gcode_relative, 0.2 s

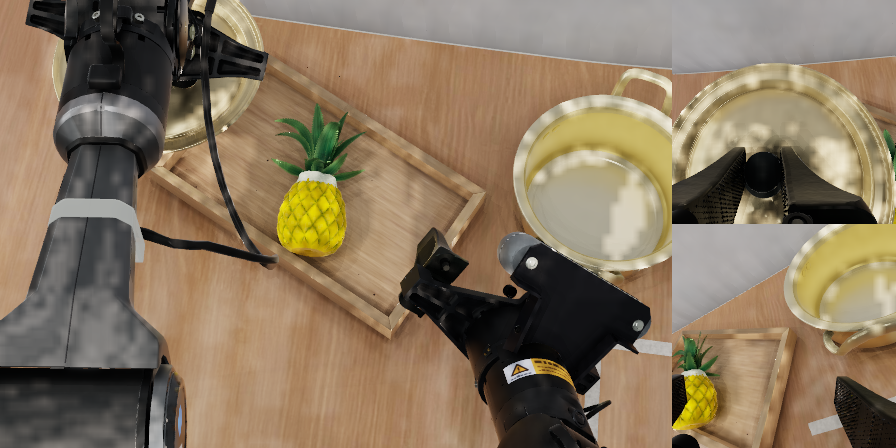R 269 -46 104, 80 20 -57, -15 -85 -51, 97. L 391 224 182, 49 12 -86, -3 -99 -15, 23. Camera -53 22 911, 40 6 -92, 15 -99 0

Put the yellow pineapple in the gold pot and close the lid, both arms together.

T1 G91 G1 X3.6 Y11.9 Z3.6 A2.2 B3.5 C2.9 S94.1
T2 G91 G1 X0.2 Y27.4 Z-0.7 A0.0 B0.0 C2.6 S16.4
